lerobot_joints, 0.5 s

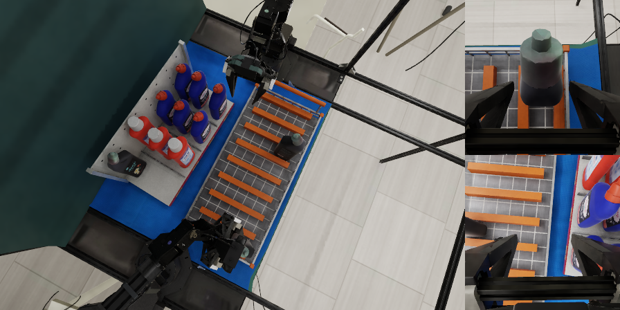R joints 5 -31 22 0 62 0, -23 -153 314, -4 61 -79, 100 8 1, 62. L joints -18 -25 37 -41 71 85, -199 261 219, -64 2 -77, 2 100 1, 62. Camera -139 164 1029, 9 -19 -98, -90 -44 0
{"right_j1.pos": 4.8, "right_j2.pos": -31.4, "right_j3.pos": 21.7, "right_j4.pos": -0.2, "right_j5.pos": 62.2, "right_j6.pos": -0.5, "right_grip.pos": 99, "left_j1.pos": -17.5, "left_j2.pos": -25.5, "left_j3.pos": 36.8, "left_j4.pos": -41.2, "left_j5.pos": 71.1, "left_j6.pos": 84.8, "left_grip.pos": 99}

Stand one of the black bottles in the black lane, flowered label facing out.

{"right_j1.pos": 4.8, "right_j2.pos": -31.4, "right_j3.pos": 21.7, "right_j4.pos": -0.2, "right_j5.pos": 62.2, "right_j6.pos": -0.5, "right_grip.pos": 99, "left_j1.pos": -18.5, "left_j2.pos": -24.5, "left_j3.pos": 37.4, "left_j4.pos": -41.7, "left_j5.pos": 69.7, "left_j6.pos": 84.3, "left_grip.pos": 100}
